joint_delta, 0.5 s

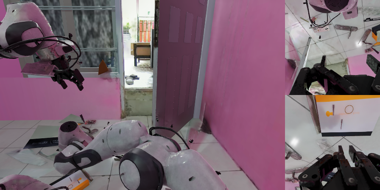R joints 56 52 19 -70 -29 144 19, 310 498 155, 19 39 -90, -90 44 0, 20. L joints -2 -54 9 -123 5 96 4, 321 384 610, 44 0 -90, -1 100 0, 88. Camera -187 -122 798, 90 31 -32, 32 -95 0

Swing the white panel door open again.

R488434464411488537565511 L500500500500500500500501
